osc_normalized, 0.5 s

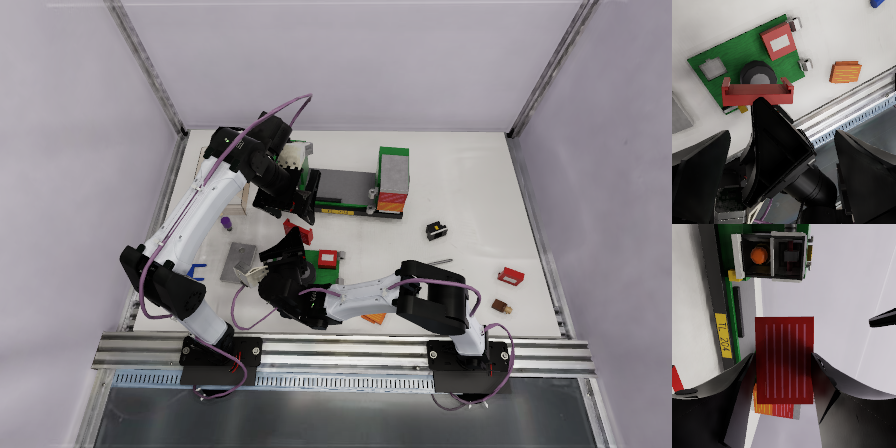R 238 126 169, 95 27 -16, 16 2 99, 46. L 253 114 257, 18 -40 -90, -36 -88 31, 88. Camera -173 12 956, 50 1 -87, 2 -100 -1

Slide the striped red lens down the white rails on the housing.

[0.000, 0.000, 0.000, 0.000, 0.000, 0.000, 1.00, -0.050, -0.019, -0.100, 0.132, -0.122, -0.112, -0.99]
